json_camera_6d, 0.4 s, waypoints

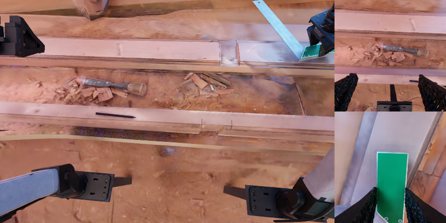R 455 -190 500, 33 34 88, 23 87 -43, 41. L -311 -136 347, 9 -10 99, 99 5 -9, 94. Camera 569, -4 -37 -93
{"right": {"position": [0.455, -0.190, 0.500], "rotation": [0.915, -0.345, -0.210, 0.231, 0.874, -0.427], "gripper": 0.041}, "left": {"position": [-0.311, -0.136, 0.347], "rotation": [0.043, -0.994, -0.101, 0.995, 0.052, -0.089], "gripper": 0.094}}

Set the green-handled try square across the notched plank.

{"right": {"position": [0.431, -0.172, 0.479], "rotation": [0.907, 0.028, -0.421, -0.188, 0.919, -0.345], "gripper": 0.000}, "left": {"position": [-0.311, -0.136, 0.347], "rotation": [0.043, -0.994, -0.101, 0.995, 0.052, -0.089], "gripper": 0.094}}
